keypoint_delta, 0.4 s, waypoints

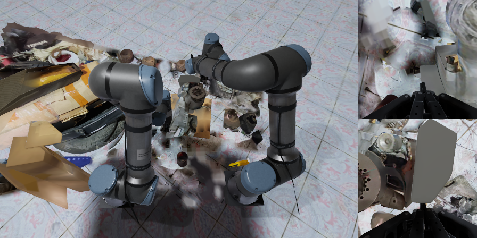R 133 925 846, -8 100 -1, -11 0 99, 0. L -95 1084 561, 1 99 -17, 30 16 94, 0. Camera 1206, -2 86 51, 100 2 0

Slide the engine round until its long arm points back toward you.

R487499510502500494498500503 L510498496503499500505499500
